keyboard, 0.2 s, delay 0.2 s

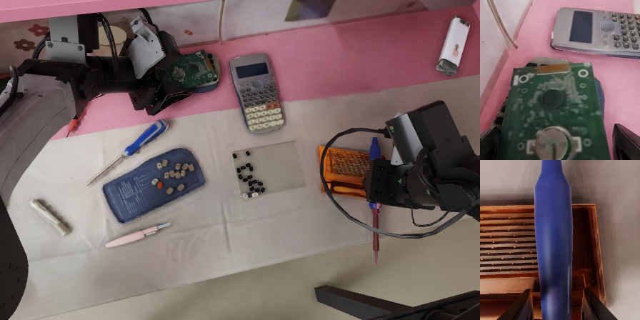R 300 555 118, 4 98 19, 99 -2 -13, 34. L -56 556 314, 79 50 35, 40 0 -92, 76. Camera 582, 10 96 27, 99 -10 0

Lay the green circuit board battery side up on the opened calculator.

R> r18 s1 i3 j1 L> a1 r7 s3 i1 x1
